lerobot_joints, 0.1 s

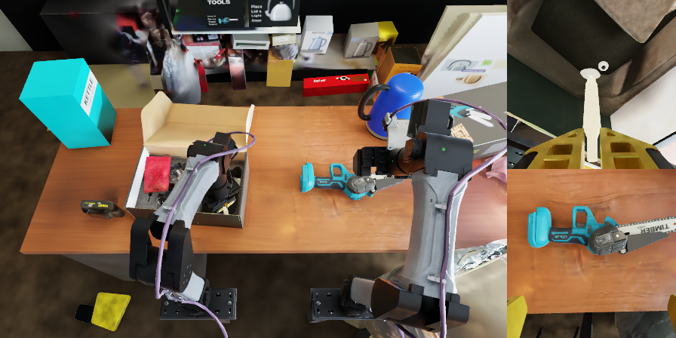R joints -13 78 97 -83 -6 -10, 276 -256 304, 45 1 -89, -2 -100 -2, 93. L joints -14 91 72 -75 3 -49, 249 141 129, -8 -3 -100, 58 -81 -2, 6. Camera -83 35 923, 49 2 -87, 0 -100 -2
{"right_j1.pos": -13.3, "right_j2.pos": 77.8, "right_j3.pos": 96.8, "right_j4.pos": -83.1, "right_j5.pos": -6.5, "right_j6.pos": -10.4, "right_grip.pos": 100, "left_j1.pos": -13.9, "left_j2.pos": 90.8, "left_j3.pos": 72.1, "left_j4.pos": -75.2, "left_j5.pos": 2.9, "left_j6.pos": -49.5, "left_grip.pos": 6}

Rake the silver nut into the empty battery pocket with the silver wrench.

{"right_j1.pos": -13.3, "right_j2.pos": 77.8, "right_j3.pos": 96.8, "right_j4.pos": -83.1, "right_j5.pos": -6.5, "right_j6.pos": -10.4, "right_grip.pos": 100, "left_j1.pos": -14.8, "left_j2.pos": 91.1, "left_j3.pos": 72.3, "left_j4.pos": -74.6, "left_j5.pos": 3.0, "left_j6.pos": -50.3, "left_grip.pos": 0}
